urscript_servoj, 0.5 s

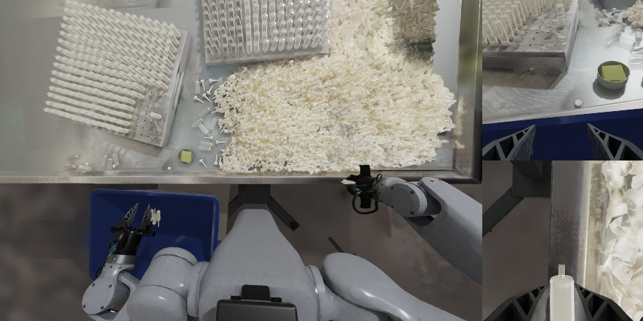R joints -87 43 43 -133 31 1 34, 173 -351 57, -1 12 -99, 100 3 -1, 16. L joints 159 -102 -169 -134 -31 14 -67, 97 406 137, 82 -4 -57, -11 -99 -9, 40. Camera 293 1 713, -5 8 -100, -1 -100 -7
servoj([-1.5144, 0.7430, 0.7464, -2.3218, 0.5343, 0.0166, 0.5870]) # right
rq_move(204) # right
servoj([2.7832, -1.7813, -2.9476, -2.3470, -0.5433, 0.2473, -1.1631]) # left
rq_move(132) # left

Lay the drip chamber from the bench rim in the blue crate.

servoj([-1.3919, 0.8708, 0.8825, -2.3663, 0.7431, -0.0315, 0.7580]) # right
rq_move(255) # right
rq_move(133) # left
